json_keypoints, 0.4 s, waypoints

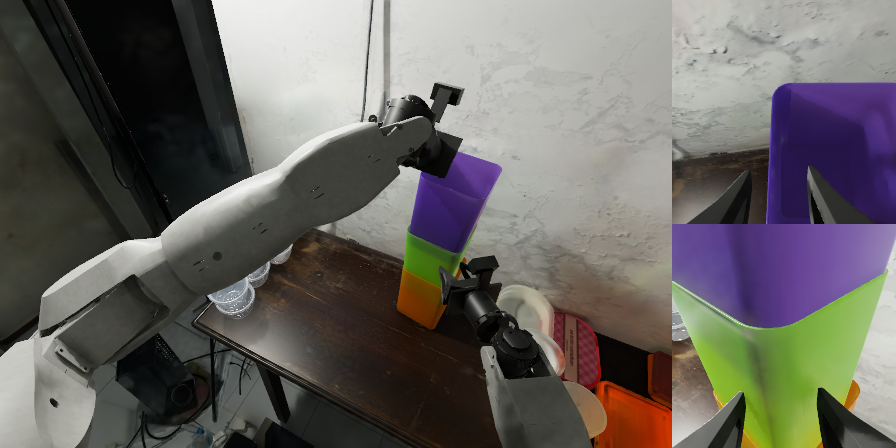R 600 -192 259, 97 19 -18, 19 -98 0, 45. L 677 -115 493, 66 -43 -62, -56 -83 -2, 34. Base. Camera 156 60 832, 71 0 -70, 0 -100 0
{"right": {"points": [483.9, -214.3, 279.9, 593.8, -160.0, 258.8, 606.1, -223.9, 258.9]}, "left": {"points": [597.8, -63.8, 567.4, 661.4, -137.6, 492.3, 691.6, -92.9, 493.3]}, "base": [0.0, 0.0, 0.000]}

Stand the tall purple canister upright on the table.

{"right": {"points": [486.6, -213.5, 282.2, 596.5, -160.4, 260.5, 608.4, -221.8, 260.4]}, "left": {"points": [595.8, -64.2, 564.9, 658.8, -137.8, 489.3, 689.0, -93.9, 490.5]}}
